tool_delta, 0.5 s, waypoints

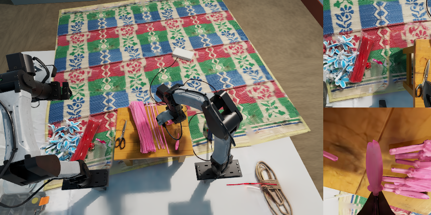R 68 874 435, 12 99 1, -44 5 90, 2. L -429 613 425, -3 89 46, 100 0 8, 98. Camera 1186, -1 86 51, 100 1 0

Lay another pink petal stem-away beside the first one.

R538483505486489413498 L500500500
